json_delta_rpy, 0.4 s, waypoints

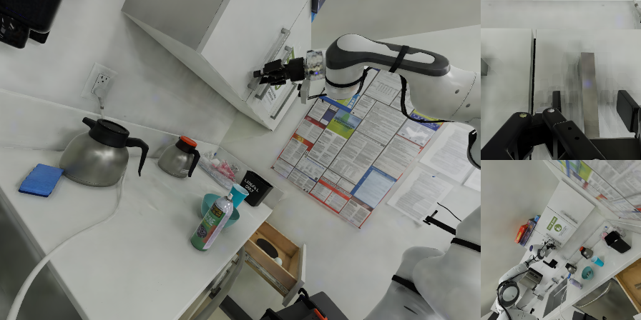R 676 207 563, 71 37 -60, -46 89 0, 56. Camera 73 659 381, 70 -70 -15, -54 -65 53

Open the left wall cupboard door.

{"arm": {"position": {"x": -3.2, "y": -1.2, "z": -0.4}, "rotation": {"roll": -0.1, "pitch": 0.1, "yaw": 0.0}}}
